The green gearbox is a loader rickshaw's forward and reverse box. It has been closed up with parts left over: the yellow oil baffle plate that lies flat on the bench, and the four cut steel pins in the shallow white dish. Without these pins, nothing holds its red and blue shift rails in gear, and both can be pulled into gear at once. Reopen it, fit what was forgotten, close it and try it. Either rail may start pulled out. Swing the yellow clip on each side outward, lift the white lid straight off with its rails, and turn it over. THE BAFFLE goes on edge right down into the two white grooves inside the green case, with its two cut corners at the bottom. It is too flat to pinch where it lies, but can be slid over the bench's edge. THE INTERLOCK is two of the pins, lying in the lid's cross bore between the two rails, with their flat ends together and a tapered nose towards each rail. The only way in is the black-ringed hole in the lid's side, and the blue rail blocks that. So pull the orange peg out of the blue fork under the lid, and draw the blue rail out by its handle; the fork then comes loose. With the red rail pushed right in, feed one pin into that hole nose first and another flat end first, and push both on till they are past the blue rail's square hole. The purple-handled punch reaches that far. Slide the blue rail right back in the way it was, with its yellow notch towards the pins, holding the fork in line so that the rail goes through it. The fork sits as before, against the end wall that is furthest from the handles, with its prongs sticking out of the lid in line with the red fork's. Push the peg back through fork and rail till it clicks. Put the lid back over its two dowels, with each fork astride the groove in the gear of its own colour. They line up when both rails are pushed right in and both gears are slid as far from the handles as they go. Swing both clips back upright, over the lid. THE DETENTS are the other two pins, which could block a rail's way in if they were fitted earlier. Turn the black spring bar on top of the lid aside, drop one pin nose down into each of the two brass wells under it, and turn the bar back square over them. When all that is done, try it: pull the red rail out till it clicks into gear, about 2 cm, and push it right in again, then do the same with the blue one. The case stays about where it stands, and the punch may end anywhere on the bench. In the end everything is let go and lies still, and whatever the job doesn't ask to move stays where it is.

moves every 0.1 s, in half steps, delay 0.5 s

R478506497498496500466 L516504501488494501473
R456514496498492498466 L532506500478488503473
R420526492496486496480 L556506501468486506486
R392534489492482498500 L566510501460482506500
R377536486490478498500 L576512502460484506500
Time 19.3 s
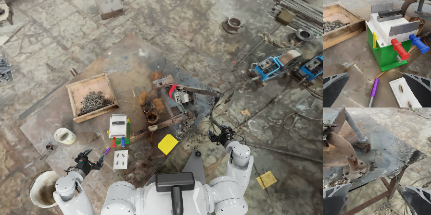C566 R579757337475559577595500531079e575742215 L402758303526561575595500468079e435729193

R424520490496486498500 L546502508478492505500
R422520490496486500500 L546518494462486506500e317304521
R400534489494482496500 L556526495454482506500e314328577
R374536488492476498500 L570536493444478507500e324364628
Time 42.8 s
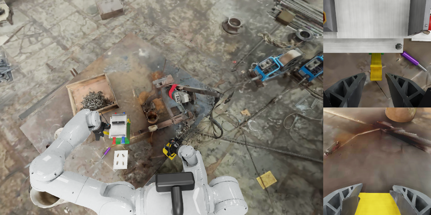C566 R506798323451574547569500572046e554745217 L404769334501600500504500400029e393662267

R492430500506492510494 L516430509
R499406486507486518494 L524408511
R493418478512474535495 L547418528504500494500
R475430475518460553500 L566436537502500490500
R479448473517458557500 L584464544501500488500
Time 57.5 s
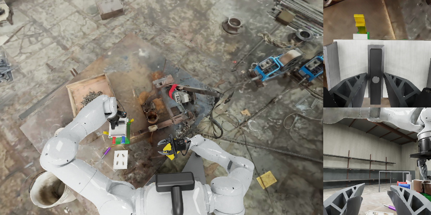C566 R490755305408467480479500598039e598732272 L428756347500600499504499400022e405653281

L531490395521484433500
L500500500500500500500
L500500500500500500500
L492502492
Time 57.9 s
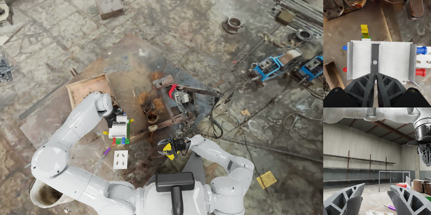C566 R490755305408467480479500598039e598732272 L429740342513599505509504401000e398653267

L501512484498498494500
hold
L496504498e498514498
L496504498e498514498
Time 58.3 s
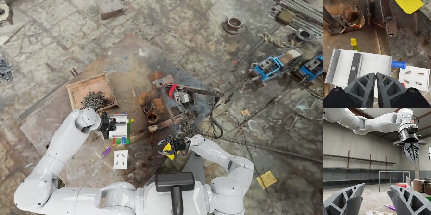C566 R490755305408467480479500598039e598732272 L430738333531594512516508402000e388665249

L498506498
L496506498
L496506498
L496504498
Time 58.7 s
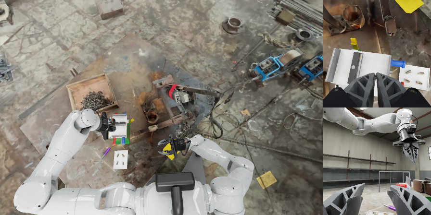C566 R490755305408467480479500598039e598732272 L430738332532594513516508402000e388666248

L496504498
L495512514495502514540
L497520530491506528540
L498532550486512547528
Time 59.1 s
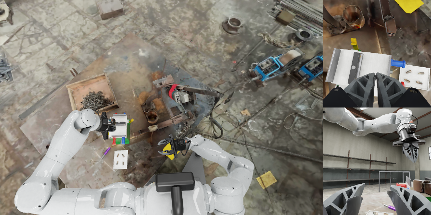C566 R490755305408467480479500598039e598732272 L430738332532594513516508402000e388665250

L497542564483514559508
L500550550486512545500
L496556534491508530500
L491546514495502516500
L492532504
L492516502
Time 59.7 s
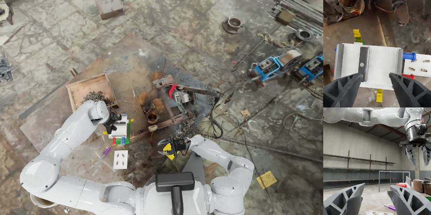C566 R490755305408467480479500598039e598732272 L430743340508600505509504401039e396652265

L494506502
L494502502
L496502502
L496502502
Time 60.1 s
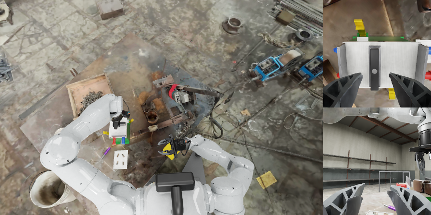C566 R490755305408467480479500598039e598732272 L430752346490599500504500400039e408649282

L496500500
L496500500
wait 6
L498508502
L498518502
L496526500
L496530500
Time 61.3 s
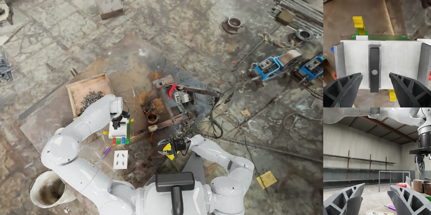C566 R490755305408467480479500598039e598732272 L429753346489599500504500400039e408650283

L496524500
L498518500
L498510502
L500504500
L500502500500502500460
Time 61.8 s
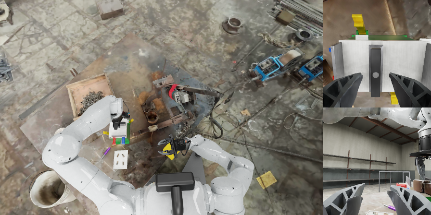C566 R490755305408467480479500598039e598732272 L429757346489599500504500400039e408651284

L502502500500502500460
L502502500500500498476
L502502500500500498479
L502502500500500500479
